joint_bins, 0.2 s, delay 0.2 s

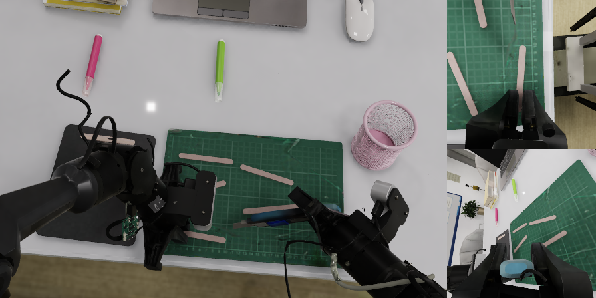R joints 22 73 -14 -22 -35 87, 262 -127 114, 72 54 -45, -13 -53 -84, 29. L joints -34 110 -60 -26 45 78, 240 53 20, -7 -32 -94, -99 10 4, 4. Camera -2 6 853, 42 -1 -91, 5 -100 4

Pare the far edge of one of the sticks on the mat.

128 128 128 128 128 128 0 127 128 127 130 127 126 69
